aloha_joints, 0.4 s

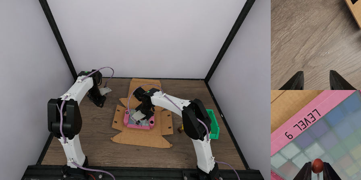R joints 42 122 99 -59 -6 -97, 318 3 54, 3 15 -99, 66 74 13, 12. L joints -5 108 95 -74 3 35, 364 269 128, 5 -5 -100, -64 -77 1, 28. Camera -130 48 804, 68 0 -73, 2 -100 1
[-0.088, 1.884, 1.659, -1.287, 0.050, 0.618, 0.32, 0.731, 2.137, 1.727, -1.023, -0.097, -1.690, 0.14]

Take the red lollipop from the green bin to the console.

[-0.088, 1.884, 1.659, -1.287, 0.050, 0.618, 0.32, 0.737, 2.151, 1.704, -1.013, -0.095, -1.685, 0.11]
